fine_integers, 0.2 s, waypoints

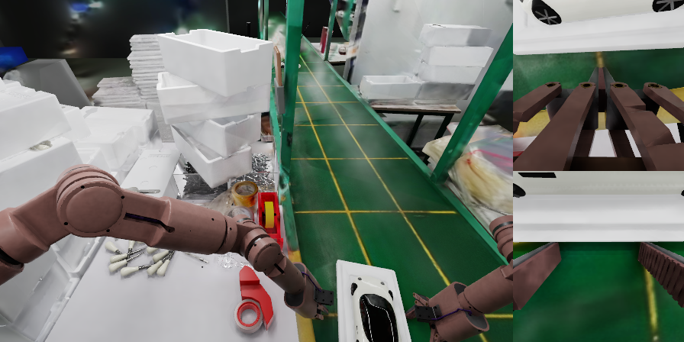R 279 -375 -1, 4 20 -98, 97 -23 -1, 81. L 328 -166 28, 10 -46 -88, -96 19 -21, 0. Base. Camera 58 -2 675, 79 0 -61, 0 -100 0
27942,-37456,-128,-23512,-18667,-2334,8092,32796,-16608,2779,17639,-22493,6437,0,0,0,0

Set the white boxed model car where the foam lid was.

28360,-36440,-103,-23384,-18855,-2313,8128,32838,-16801,2393,17644,-22494,6418,0,0,0,-1
